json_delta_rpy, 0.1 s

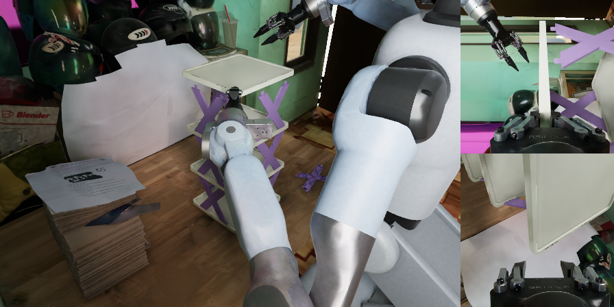R 598 -217 605, 70 42 -58, 1 80 59, 53. L 458 56 540, 67 -75 0, 1 1 -100, 15. Camera -133 683 893, 58 -60 -55, -72 -70 0

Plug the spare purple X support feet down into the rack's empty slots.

{"right": {"grip": 0.52}, "left": {"position": {"x": -1.5, "y": 1.0, "z": -3.8}, "rotation": {"roll": -0.2, "pitch": 0.1, "yaw": 0.1}, "grip": 0.00}}
